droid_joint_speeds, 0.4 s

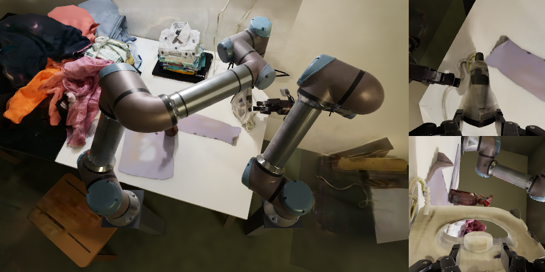R joints 53 -49 103 -44 -38 -108, 472 -269 107, -1 99 11, -18 -11 98, 55. L joints 32 -55 60 -94 -90 -68, 498 -207 227, 0 0 -100, -18 98 0, 44. Camera -192 -32 1053, 47 2 -88, 0 -100 -2

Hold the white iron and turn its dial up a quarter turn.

[0.16, 0.24, -0.11, 0.40, -0.01, -0.40, 0.37, 0.00, 0.00, 0.00, 0.00, 0.00, 0.00, 0.95]
